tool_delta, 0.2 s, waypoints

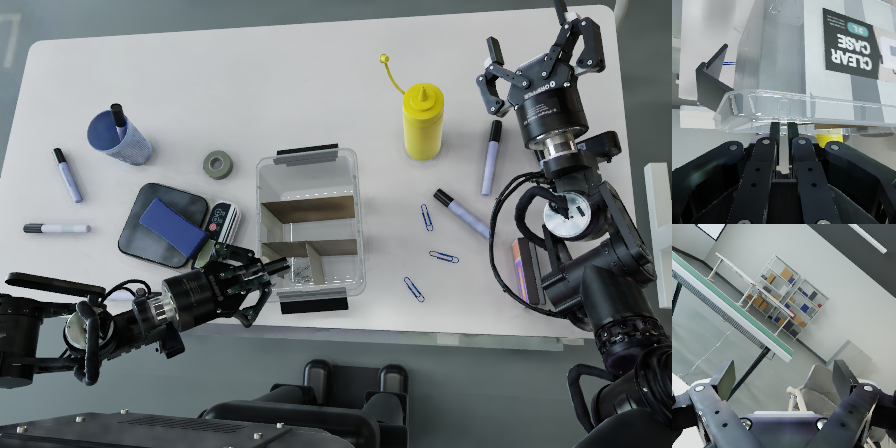R 148 585 416, -15 -6 99, 78 -62 8, 87. L -203 718 126, 75 53 39, -46 0 89, 9. Camera 851, -16 95 25, 99 16 0

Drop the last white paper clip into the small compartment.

L503500504500500500491
